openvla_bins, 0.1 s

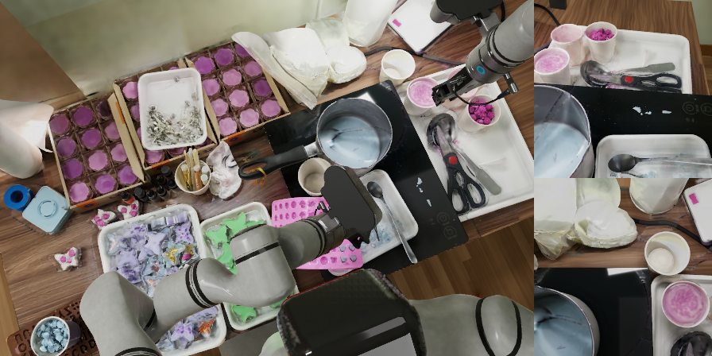R 312 -142 827, -3 15 99, 93 -35 8, 19. L 168 68 836, 53 -9 84, 46 86 -20, 15. Camera 1008, 0 -24 -97

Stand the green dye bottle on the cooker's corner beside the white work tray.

128 128 128 128 128 128 79 150 129 128 128 131 138 0
